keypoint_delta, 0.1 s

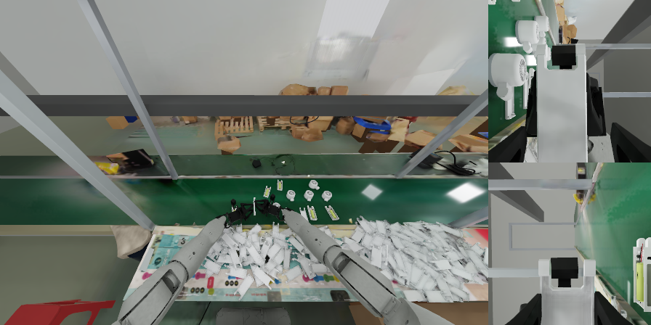R 78 799 484, -91 1 41, 0 100 -1, 37. L 48 793 446, 90 0 45, 0 -100 -1, 61. Base. Camera 927, 0 67 74, 100 0 0

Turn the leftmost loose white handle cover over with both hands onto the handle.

R500500500500537500500463500 L512507491501495499502504496 B500500500
